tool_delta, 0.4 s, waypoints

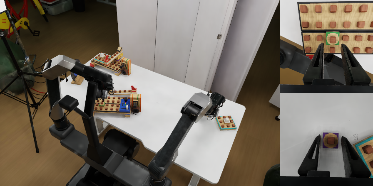R 414 1010 882, 25 77 59, 92 0 -39, 36. L -239 930 915, 1 94 34, 100 1 -7, 34. Camera 1042, 0 69 72, 100 0 0

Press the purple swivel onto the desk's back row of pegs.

R500500499500499500501 L501501496498501499501
